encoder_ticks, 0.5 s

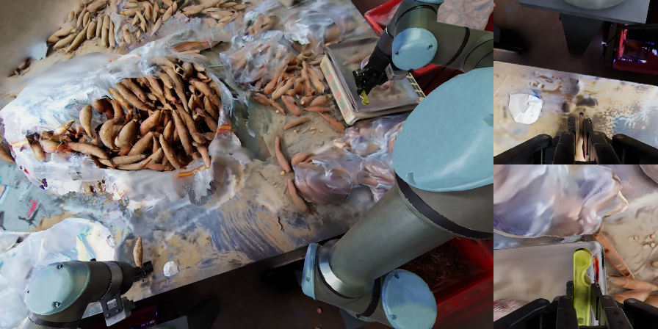R joints 55 -72 96 -115 -90 -25, 562 -522 922, 1 0 -100, 17 99 0, 21. L joints 56 -130 159 -120 -90 -41, 217 305 818, 0 0 -100, -15 99 -1, 11. Camera 161 -3 1536, 38 -10 -92, -28 -96 -1
2672,1233,3137,739,1020,1768,21,2690,569,3852,686,1020,1578,11

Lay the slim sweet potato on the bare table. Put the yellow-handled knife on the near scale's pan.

2671,1247,3149,718,1018,1767,36,2687,602,3872,636,1021,1575,27
